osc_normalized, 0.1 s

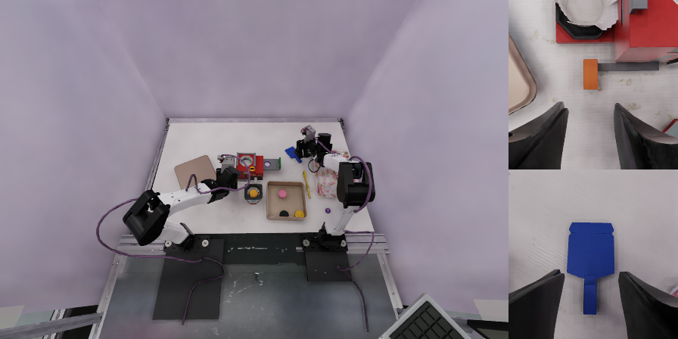R 473 -241 87, 74 42 -52, 48 -88 -1, 49. L 284 132 78, 76 -2 -65, -3 -100 0, 45. Camera -164 14 945, 51 -1 -86, 0 -100 1

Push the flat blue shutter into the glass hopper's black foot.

[-0.001, -0.003, -0.019, 0.000, -0.012, 0.003, -0.14, 0.000, 0.000, 0.000, 0.000, 0.000, 0.000, -0.04]
